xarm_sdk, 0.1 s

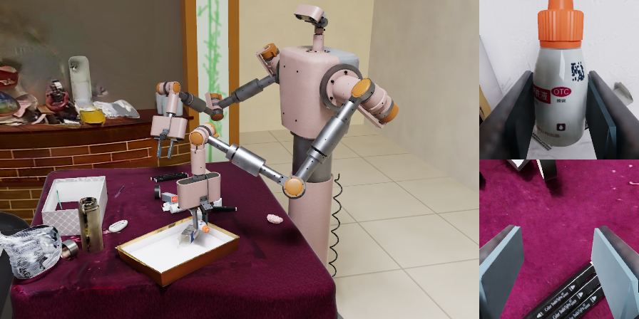R 544 -271 137, 29 39 -88, 82 -58 1, 40. L 548 280 87, 0 0 -100, 97 25 0, 26. Camera 945 1739 857, -32 -88 -34, -94 34 0
right.set_servo_cartesian([544.0, -270.8, 137.3, 179.3, -28.8, 55.1])
right.set_gripper_position(439)
left.set_servo_cartesian([548.4, 279.6, 86.6, -179.8, 0.0, 104.6])
left.set_gripper_position(285)

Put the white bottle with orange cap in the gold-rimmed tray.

right.set_servo_cartesian([544.1, -270.7, 137.4, 179.3, -28.8, 55.1])
left.set_servo_cartesian([569.4, 309.5, 66.9, -179.7, -0.4, 109.5])
left.set_gripper_position(238)
